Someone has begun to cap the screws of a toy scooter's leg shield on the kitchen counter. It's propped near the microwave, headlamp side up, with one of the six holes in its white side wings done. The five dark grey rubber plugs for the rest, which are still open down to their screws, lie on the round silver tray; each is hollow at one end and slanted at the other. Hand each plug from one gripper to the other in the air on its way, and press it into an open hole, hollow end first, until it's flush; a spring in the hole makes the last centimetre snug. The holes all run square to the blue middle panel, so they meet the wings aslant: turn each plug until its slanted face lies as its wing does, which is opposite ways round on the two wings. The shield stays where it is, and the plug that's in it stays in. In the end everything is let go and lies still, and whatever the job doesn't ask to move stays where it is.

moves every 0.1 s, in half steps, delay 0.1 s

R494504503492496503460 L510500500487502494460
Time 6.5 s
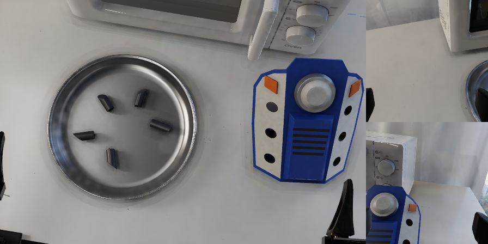C577 R565668267511508599599494489099 L423683291518533593596514476100

R487508508483494509460 L520498498471504487460
R484510511476492512460 L529496501460504483460
R482508513474490513464 L533496502456504481469
R482510513474492513476 L537500504454504482481
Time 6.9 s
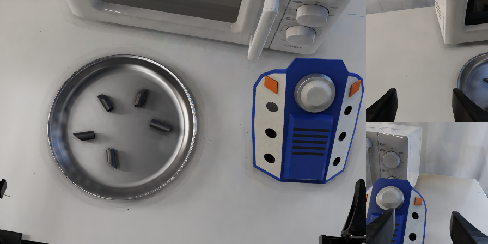C577 R563669268506519598600498494039 L426683291522548585596504473041

R482512511473492511491 L541502503452502482494
R484512511472492511500 L543504505451500484500
R482512513471494509500 L548504506451498486500
R482512513471494509500 L548508508452496490500
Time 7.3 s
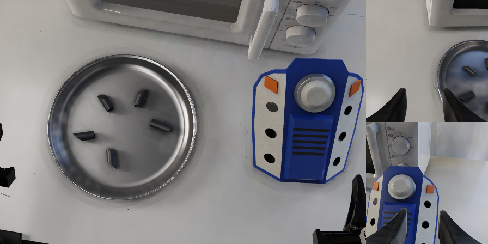C577 R560671270501533595600503498030 L432683291528564572596489473035

R482512513471494507500 L546512510453496496500
R482512513471496507500 L548516510451494499500
R482514513471496507500 L552520509451494500500
R480514514470498505500 L558524506449492501500
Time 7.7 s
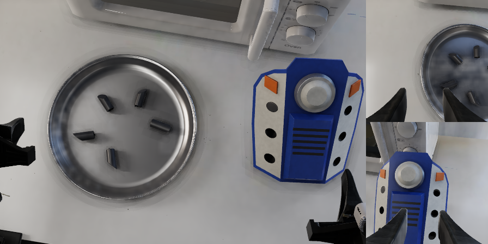C577 R557674272496549587600506501030 L440685293527582550596480480035

R480516514468500504500 L562528503450492503500
R480516516470502501500 L563534499450492505500
R484516515469502499500 L564538497453490508500
R485516517471504497500 L566544492453490512500
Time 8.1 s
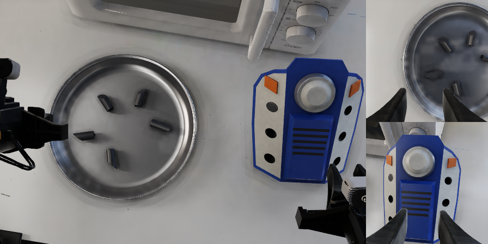C577 R553676274494562578600509501030 L448689294524592530597479488035

R482516515471502495500 L565548490454488514500
R480516516472504493500 L561550487456488516500
R486514515476504492500 L554548484462490517500
R490512512480504491500 L544542482468492516500
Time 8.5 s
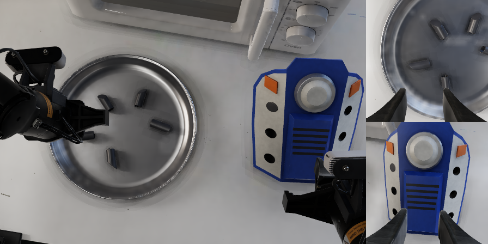C577 R550679276496574567600507499030 L458697294515599508599485498035

R492510512484504493500 L536534484474492513500
R494508509486504492500 L527528483480494512500
R495506509491504494500 L522524484483494509500
R497504507493502495500 L518520487485496509500
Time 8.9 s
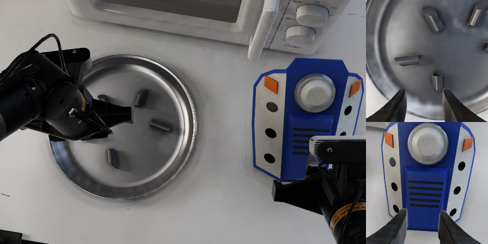C577 R547681278499580560600504496030 L464703292508600495600492504035

R499504506493502495500 L516518487487496508500
R499502506493502495500 L514516487489498506500
R497502507493502495500 L514514487489498506500
R497502507495502495500 L514514487489498506500
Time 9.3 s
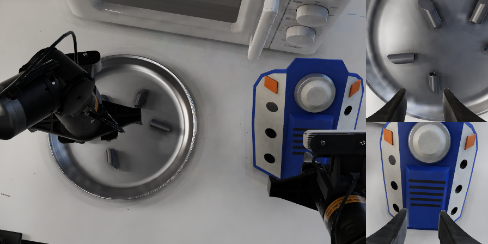C577 R547682278501582557600502496030 L466705291505599491600495506035

R499502504 L512512488491498506500
R503500504 L508508490493498505500
R505498503 L505504491494498503500
R505498503 L503502491
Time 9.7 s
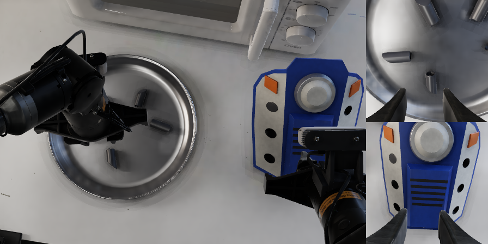C577 R546683278502583555600501495030 L468706291504599488600497507035

R505498503 L503502491
R502498502 L503502491
L501502494
hold
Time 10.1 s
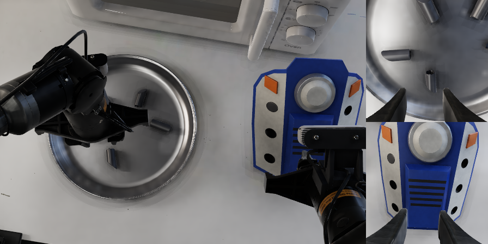C577 R547683279503583555600500495030 L468706290503599487600498507035

hold
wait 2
L502506500
L502512498
L502516498502498500500
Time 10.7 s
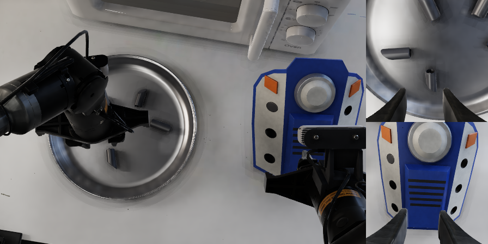C577 R546683279503584555600499495030 L468707290502599486600499507035

L502518498
L502520498502496500500
L502522498
L502520498502496500500
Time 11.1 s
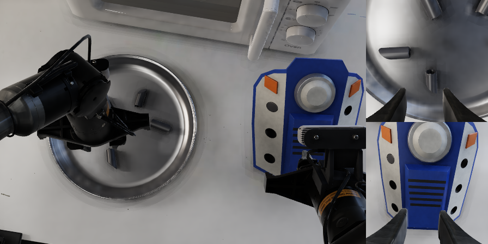C577 R546683279503583555600499495030 L468709289502599486600499509035

L504520497502494498500
L504520497502494498500
L504520497
L504520497502496500500
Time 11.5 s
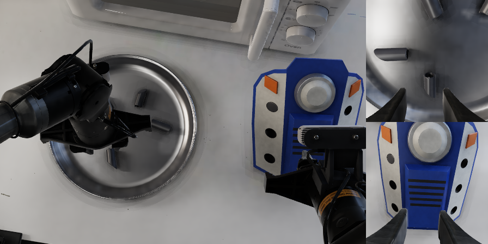C577 R546683279503583555600499495030 L469712288503599486599499511035

L504522497
L502520498502496500500
L502520498502496498500
L502520498502494498500
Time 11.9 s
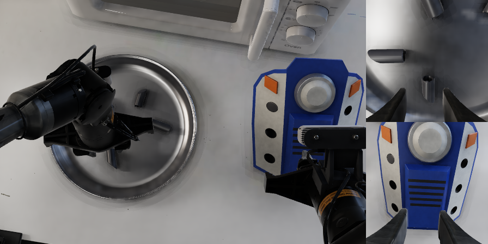C577 R546683279503584555600499495030 L469714288503599486599499513035

L502520498
L502522498
L502522498
L500520500
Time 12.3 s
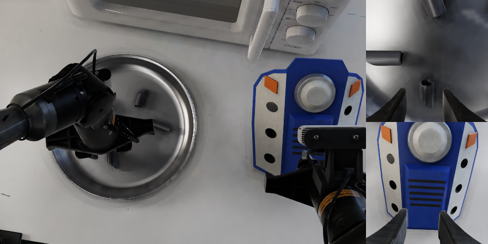C577 R546683279503584555600499495030 L469716287503599486599499515035

L500520500
L500520500
L498520500
L498520500
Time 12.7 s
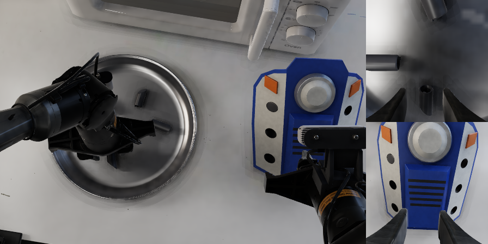C577 R546683279503584555600499495030 L470719287503599486599499515035

L498520500
L498520500
L498520500
L498520500
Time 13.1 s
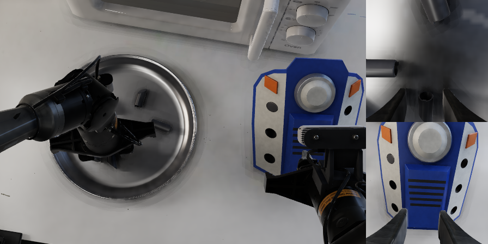C577 R546683279503584555600499495030 L470721287503599486599499516035

L500500500500500500500
hold
L500500500
hold
L502500502502502498474
L502500502502502498474
L503500504502502498487
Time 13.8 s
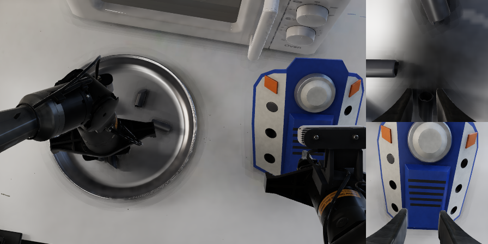C577 R546683279503584555600499495030 L470721287503599486599499516012

hold
hold
hold
L500500500502500500505
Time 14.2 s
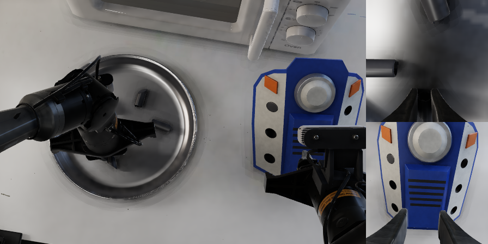C577 R546683279503584555600499495030 L470721287503599486599499515012

hold
hold
hold
R496500499501486492500 L500484500
R489500498501472484500 L500468500
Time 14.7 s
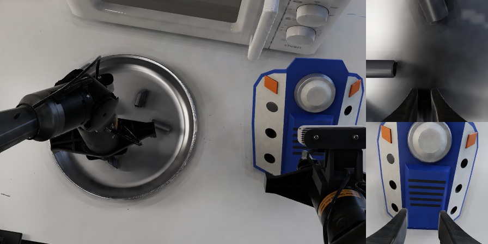C577 R546683279503583555600499495030 L470721287504599486599498515012

R487500496502462475500 L506454499500498498500
R485500495503458473500 L512446498497496496500
R484500493503456471500 L519450495493494493500
R486500490505456471500 L525456490490492492500
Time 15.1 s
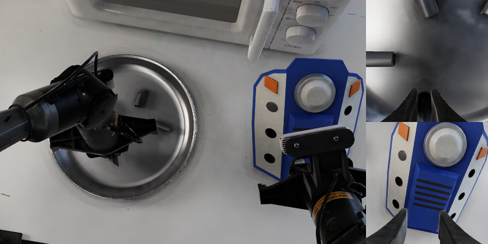C577 R544682279502582557598486517030 L472715288506599487599496516012

R488500490505456471500 L530462489490490490500
R488500490505458471500 L530466489490490490500
R488500490505458471500 L532468488488490488500
R488500490505458471500 L532468488488490488500
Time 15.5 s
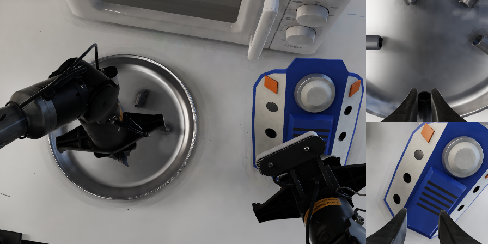C577 R541682278501581559588471538030 L477711286513598482597491522012

R488500492507458470500 L534470488488490488500
R488498492507458470500 L533470490490490488500
R488498490507458470500 L533472490490490488500
R488498490507458472500 L533472490488490488500
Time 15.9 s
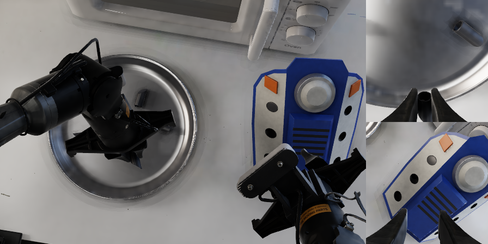C577 R539682277499579561573459554030 L481708285519596479595487527012

R488498490509458472500 L535472490488490488500
R486498490509458472500 L535472492488492488500
R484496493509458472500 L533474492488492488500
R484496493509458472500 L533476490488492488500
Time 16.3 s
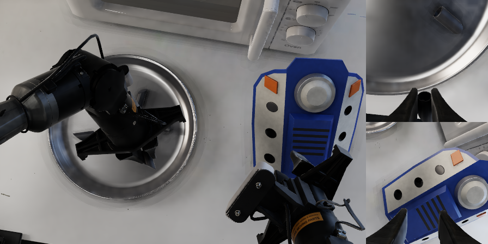C577 R536681276496577564552446567030 L487704284527593476593481533012

R484496491511458472500 L533476490486492488500
R484496491511458472500 L533478492486492488500
R484496491511460472500 L533476492486494488500
R484496491511460472500 L533476492488494488500
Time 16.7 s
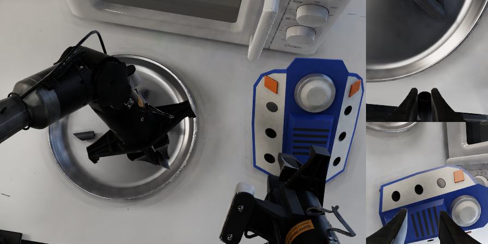C577 R533680275493574567526437573030 L493701283535590473589477538012

R484496491513460471500 L533476494487494486500
R486496490513460471500 L533474494487494486500
R486494490513460471500 L533474494485494486500
R486494488515460471500 L532472496486494488500
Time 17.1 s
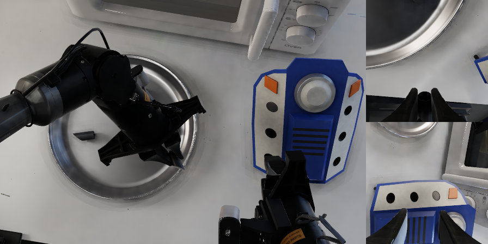C577 R529679274488570570496429571030 L499697282543585469585472544012

R484494489515460471500 L532472496488494488500
R484494489515462471500 L532472496487494486500
R484494489515462471500 L532470496487494486500
R486494488517462471500 L532470498487494486500
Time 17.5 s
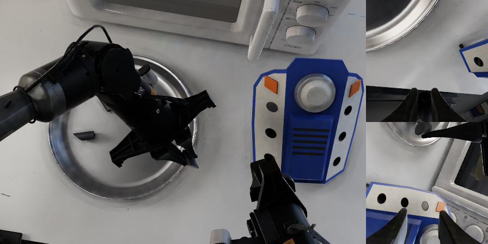C577 R526677273483567572474426562030 L503694282550581467582469548012

R486494488517462471500 L532468498487494486500
R486494488517462471500 L530468499487496486500
R483494487519462472500 L530466499487496486500
R483494487519462472500 L530466499487496484500
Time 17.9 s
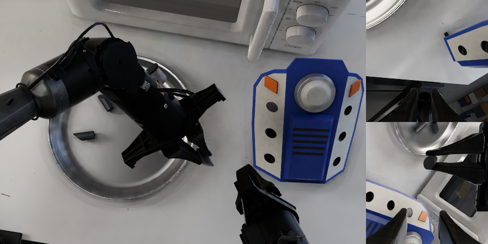C577 R522676271476564573450427547030 L508689282557575466577466553012

R483492487519462472500 L531466501487496484500
R485492486520464474500 L529466501487496486500
R490496490515474481500 L520474500490498490500
R496506501508486488500 L510482500493500493500
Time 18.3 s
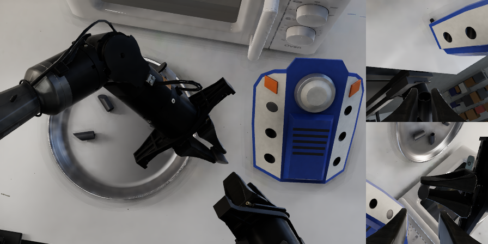C577 R518674269469559574431432525030 L514685282564568464573463558012

R500510510503496495500 L504490499495502497500
R498514513 L500492500
R496516513 L500492500
R494518511 L500492500
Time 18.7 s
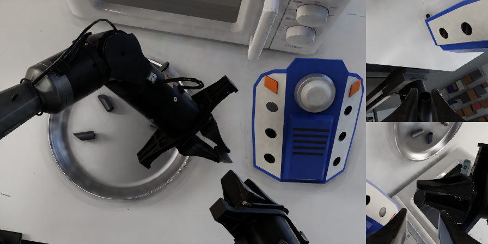C577 R518674271469558575430432523030 L514684282564567463572463558012

R496520511 L500494500
R496518511
R499514506
R500510502
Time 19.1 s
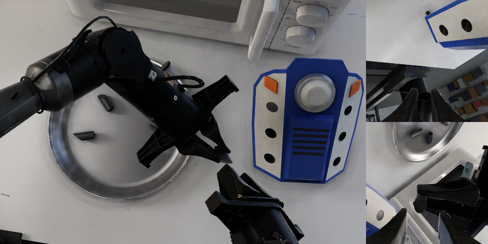C577 R517675273469558575430432522030 L514683282564567462573463558012

R502510500
R502510498
R502510498
R504510497
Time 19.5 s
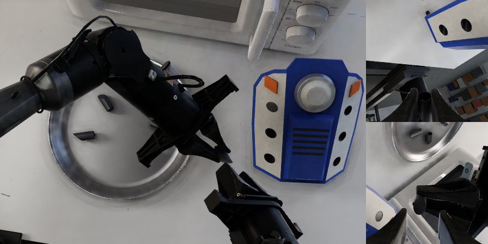C577 R517676273469558575430432522030 L514683282564567462573463558012

R502508498
hold
hold
hold
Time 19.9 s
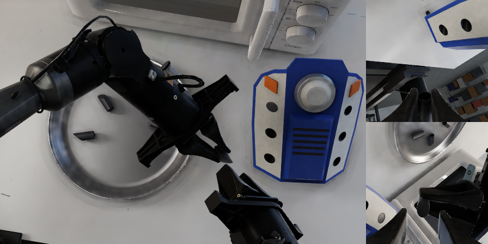C577 R517677273469558575430433523030 L514683282564567462573463558012

hold
R496508511500502502500
R491514518
R489516520501502504500
R489512518501502506500
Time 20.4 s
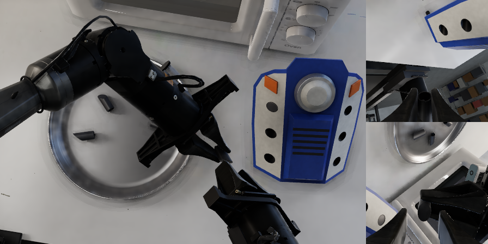C577 R516679275469558575430432524030 L514683282564567462573463558012

R491510516
R492510514
R492510512501502504500
R492510512
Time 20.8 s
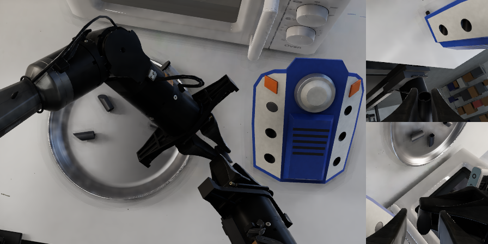C577 R514681277469558575431431524030 L514683282564567462573463558012

R494508511
R497504509
hold
hold
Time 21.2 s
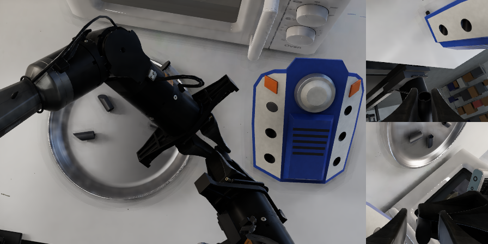C577 R513682279468557575432430524030 L514683282564567462573463558012

hold
hold
R502500500500500502479
R500498500500500502479
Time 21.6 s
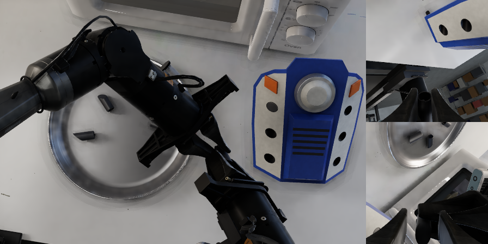C577 R513682279468557575433430524025 L514683282564567462573463558012

R500498500500500502489
hold
hold
hold
R500498500500502500505
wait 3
L500500500500500500522
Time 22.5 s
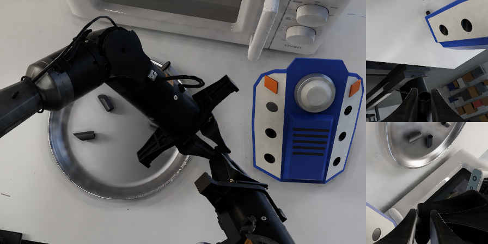C577 R513682279468557575433430524013 L514683282564567462573463558012

L500500500500498500522
L500500500500498500513
hold
hold
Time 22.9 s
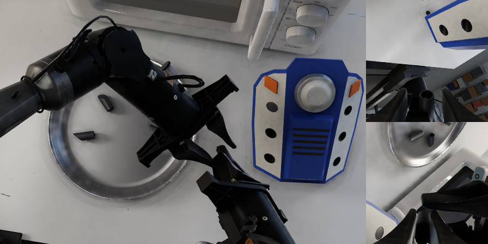C577 R514683279469558576433430526013 L514683282564567462573463558033

hold
R507490493498504502500 L474510515502500510500
R518484487496510503500 L448518527505500517500
R520484486494510503500 L446518528505500517500
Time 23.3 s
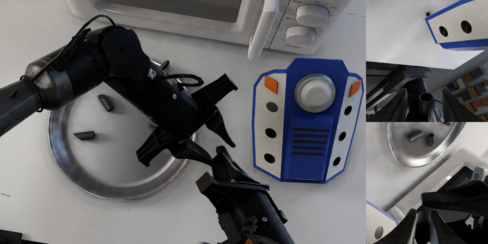C577 R514682278469558576434430526013 L513684283563568463573464558033

R526496497489520506500 L440532519509502527500
R528504507483528509500 L435546511510502535500
R531510513480534512500 L427556511514500542500
R533516516479536510500 L423558514516500546500
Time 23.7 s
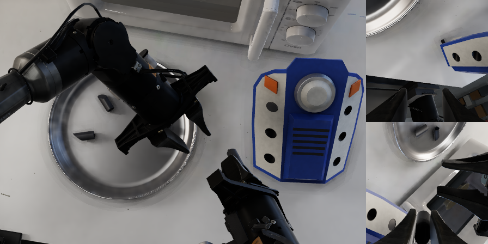C577 R518681278477562575441430540013 L502691288551579467578474557033

R533522516477538510500 L424554519520498545500
R533522516477538510500 L427552523522498543500
R531522517478538512500 L428546529526498542500
R529522515480538512500 L429542533527498540500
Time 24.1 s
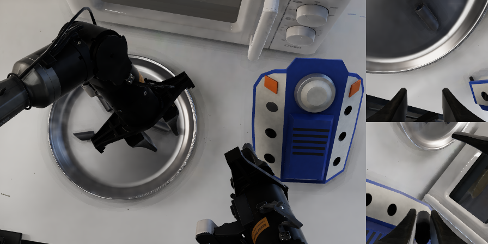C577 R524684280489570571456433559013 L490699291530592475582488556033

R527522514480538514500 L430536539531498539500
R527522514480540516500 L430530543533498537500
R524522512478540516500 L433524546535500535500
R524522512478540516500 L436518550537500534500
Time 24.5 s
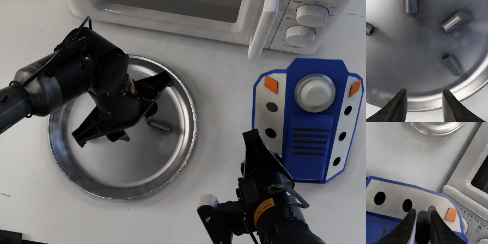C577 R527687282497576565471437572013 L481704296513598488582495556033

R516516507486528513500 L458510536527502524500
R513514506488524510500 L464504537526502520500
R513514506490522510500 L468500536525502516500
R514514508488524512500 L468500536525502518500
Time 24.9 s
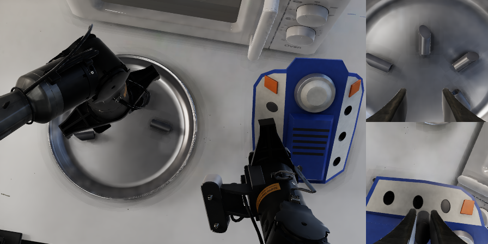C577 R530689283502582558489443581013 L472707302499600504583499556033

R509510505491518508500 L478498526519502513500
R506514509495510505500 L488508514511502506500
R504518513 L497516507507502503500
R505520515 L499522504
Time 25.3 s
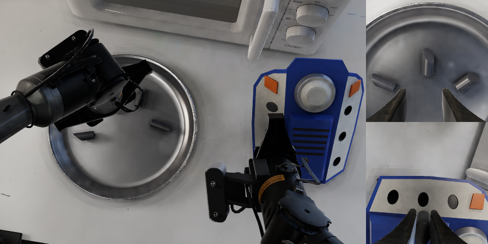C577 R532691284505584554497446584013 L470708305494599511583499556033

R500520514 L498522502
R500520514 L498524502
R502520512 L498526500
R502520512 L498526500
